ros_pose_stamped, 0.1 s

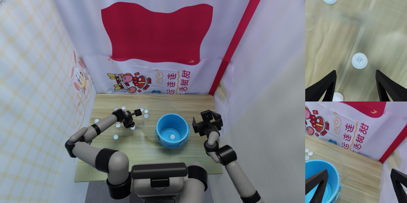R 281 -246 429, 93 6 -35, 17 -94 29, 89. L 436 155 76, 8 -25 -97, -95 -32 0, 56. Camera -106 23 1179, 54 -2 -84, -5 -100 -1
right_pose: {position: {x: 0.2807, y: -0.2462, z: 0.4288}, orientation: {x: 0.808, y: 0.155, z: 0.564, w: 0.070}}
right_gripper: {position: 0.0892}
left_pose: {position: {x: 0.4356, y: 0.1554, z: 0.0756}, orientation: {x: 0.806, y: -0.578, z: 0.107, w: 0.077}}
left_gripper: {position: 0.0561}

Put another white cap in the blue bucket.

left_pose: {position: {x: 0.4345, y: 0.1562, z: 0.0628}, orientation: {x: 0.807, y: -0.575, z: 0.104, w: 0.079}}
left_gripper: {position: 0.0567}
